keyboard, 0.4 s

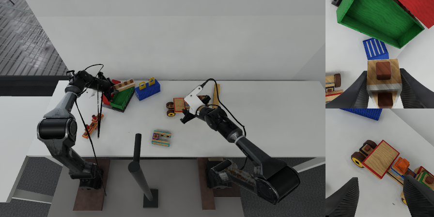R 127 680 449, -29 69 67, 73 -29 62, 52. L -254 711 586, 40 80 44, -43 -26 87, 31. Camera 889, 0 84 54, 100 0 0

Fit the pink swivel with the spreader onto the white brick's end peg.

R> a37 r3 w18 q10 l4 L> d54 r12 s15 i3 e9 j3 x31
